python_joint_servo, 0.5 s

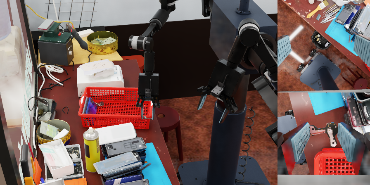R joints -8 92 -57 88 71 -19, 428 45 125, 6 25 -96, 98 -21 1, 42. L joints -54 -3 -110 78 -126 117, 294 499 443, 28 1 -96, 65 -74 18, 84. Camera 760 1720 1394, -14 -82 -55, -99 17 0
right.servo_j([-0.135, 1.601, -0.993, 1.539, 1.246, -0.340])
right.gripper.move(0.042)
left.servo_j([-0.946, -0.060, -1.928, 1.362, -2.199, 2.048])
left.gripper.move(0.084)

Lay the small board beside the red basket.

right.servo_j([-0.323, 1.806, -0.711, 1.372, 1.208, -0.383])
right.gripper.move(0.038)
